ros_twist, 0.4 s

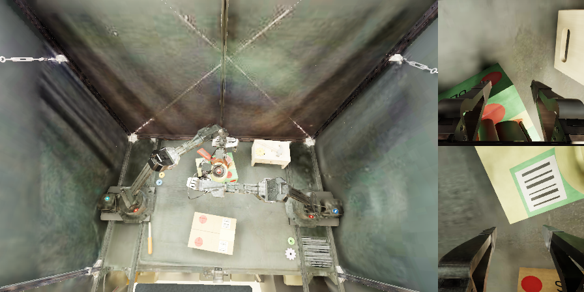R 89 102 103, 24 10 -97, -15 -98 -14, 53. L 309 -55 99, -13 -33 -94, -16 -93 34, 52. Camera -175 8 1137, 44 0 -90, 2 -100 1

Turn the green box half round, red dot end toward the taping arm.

right_twist: {linear: {x: 0.004, y: -0.003, z: -0.033}, angular: {x: 0.00, y: 0.00, z: 0.00}}
right_gripper: {position: 0.054}
left_twist: {linear: {x: -0.002, y: 0.001, z: -0.012}, angular: {x: -0.01, y: 0.00, z: -0.01}}
left_gripper: {position: 0.053}
